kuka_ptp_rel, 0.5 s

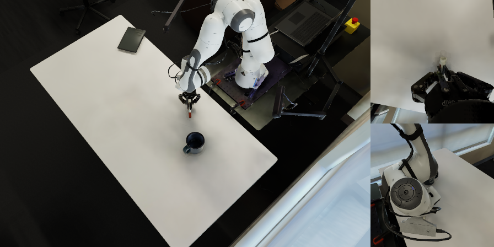R joints -24 20 9 -149 76 166 -141, 387 -104 23, 21 25 -95, -76 65 1, 18. Camera 1013 548 1587, -30 -33 -89, -74 67 0

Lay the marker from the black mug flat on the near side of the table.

PTP_REL {A1 -0.89, A2 0.95, A3 0.46, A4 0.55, A5 2.03, A6 -0.02, A7 -2.65}
GRIP(0.3)
